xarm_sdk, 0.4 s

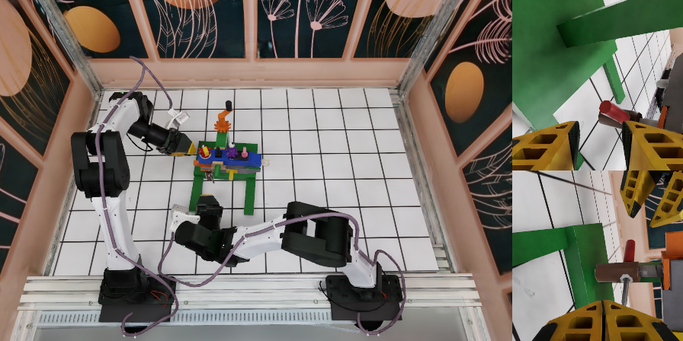R 237 129 99, 94 19 -29, 33 -18 93, 0. L 377 181 123, -14 -81 -57, -35 -50 79, 29. Camera -167 -5 967, 49 -1 -87, -1 -100 1
right.set_servo_cartesian([237.0, 128.6, 98.9, 107.5, -13.3, 97.4])
right.set_gripper_position(0)
left.set_servo_cartesian([377.5, 180.8, 122.8, 125.7, -12.2, -18.6])
left.set_gripper_position(266)

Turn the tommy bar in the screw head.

right.set_servo_cartesian([246.5, 129.5, 105.7, 105.7, -14.2, 95.8])
left.set_gripper_position(262)
